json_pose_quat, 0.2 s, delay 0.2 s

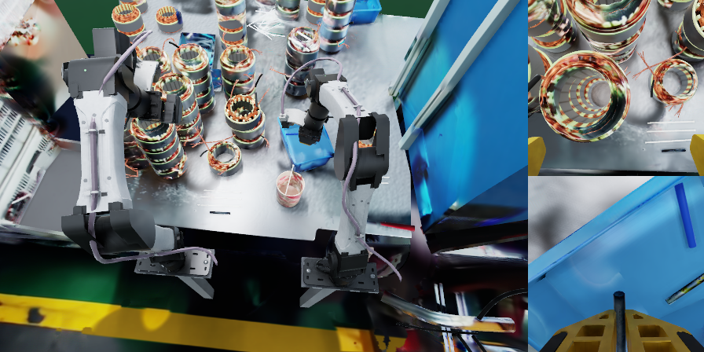R 402 -121 85, 1 13 -99, 98 -20 -2, 4. L 278 273 318, 47 1 -88, 1 -100 -1, 94. Camera -177 -14 878, 48 2 -88, 8 -100 2
{"right": {"position": [0.402, -0.121, 0.085], "rotation": [0.046, -0.773, -0.631, -0.044], "gripper": 0.004}, "left": {"position": [0.278, 0.273, 0.318], "rotation": [0.004, -0.970, -0.003, -0.242], "gripper": 0.094}}

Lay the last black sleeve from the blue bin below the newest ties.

{"right": {"position": [0.410, -0.123, 0.104], "rotation": [0.036, -0.771, -0.632, -0.066], "gripper": 0.000}}
